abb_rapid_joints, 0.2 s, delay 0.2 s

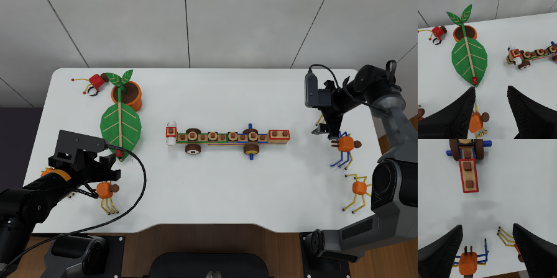R joints -13 99 -74 11 65 -99, 345 -326 158, 9 17 -98, 99 -10 7, 76. L joints -8 42 -32 -9 43 9, 212 248 233, 62 -22 -75, -25 -96 8, 46. Camera -1 -1 854, 38 -1 -93, -2 -100 1
T_ROB_R: MoveAbsJ [-12.5,99.3,-73.8,10.5,64.8,-98.6], vmax, fine, tool0;
T_ROB_R: g_MoveTo 76.1;
T_ROB_L: MoveAbsJ [-8.1,41.7,-32.3,-8.9,43.3,8.8], vmax, fine, tool0;
T_ROB_L: g_MoveTo 45.8;

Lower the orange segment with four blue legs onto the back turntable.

T_ROB_R: MoveAbsJ [-19.7,98.2,-71.9,5.1,65.3,-102.8], vmax, fine, tool0;
T_ROB_R: g_MoveTo 76.9;
T_ROB_L: MoveAbsJ [-8.1,41.5,-32.8,-8.4,42.6,9.3], vmax, fine, tool0;
T_ROB_L: g_MoveTo 46.1;
